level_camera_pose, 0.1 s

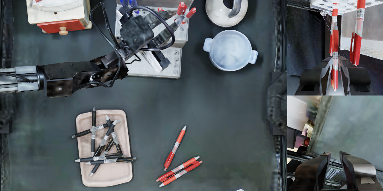R 278 758 -268, 24 97 11, -40 0 92, 16. L 75 598 182, 80 13 59, -59 3 80, 7. Camera 852, 1 100 2, 100 -1 0
R570689183524597511460500592016 L519649296580513559441503580007

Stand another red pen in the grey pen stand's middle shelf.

R570689183524597511460500592015 L520652296580514559441501580000
